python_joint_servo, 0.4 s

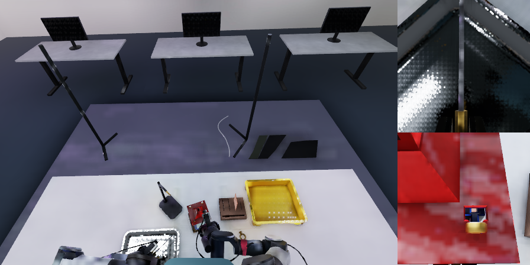R joints -45 -37 69 -120 8 78 -18, 303 -31 102, 61 20 -77, 32 -95 0, 7. L joints -13 95 -69 -127 -52 21 -9, 156 279 76, 39 -38 -84, -70 -71 -1, 11. Camera -84 -27 1337, 69 3 -73, 1 -100 -3
right.servo_j([-0.790, -0.641, 1.208, -2.099, 0.134, 1.354, -0.308])
right.gripper.move(0.007)
left.servo_j([-0.218, 1.662, -1.202, -2.221, -0.903, 0.372, -0.162])
left.gripper.move(0.011)

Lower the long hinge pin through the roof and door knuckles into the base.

right.gripper.move(0.000)
left.servo_j([-0.438, 1.775, -1.237, -2.456, -0.397, 0.405, 0.029])
left.gripper.move(0.000)
